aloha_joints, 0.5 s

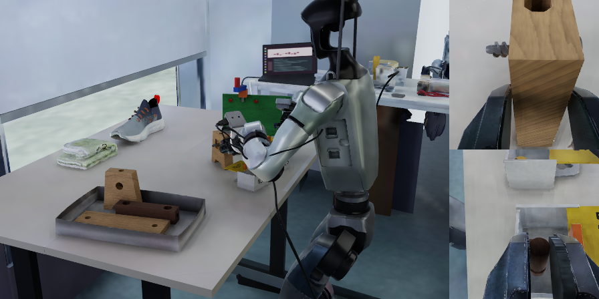R joints -6 -53 3 -36 27 34 65, 182 -72 85, 5 83 -55, 99 -9 -5, 11. L joints -38 36 -41 -24 -58 42 32, 320 -2 61, 72 -50 -48, -57 -82 0, 28. Camera -339 1240 549, 45 -83 -33, -88 -47 0
[-0.665, 0.623, -0.719, -0.416, -1.020, 0.737, 0.567, 0.32, -0.100, -0.930, 0.048, -0.637, 0.476, 0.601, 1.133, 0.13]

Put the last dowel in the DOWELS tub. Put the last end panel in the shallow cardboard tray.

[-0.665, 0.623, -0.719, -0.416, -1.020, 0.737, 0.567, 0.00, -0.077, -0.868, 0.172, -0.557, 0.356, 0.479, 1.094, 0.00]
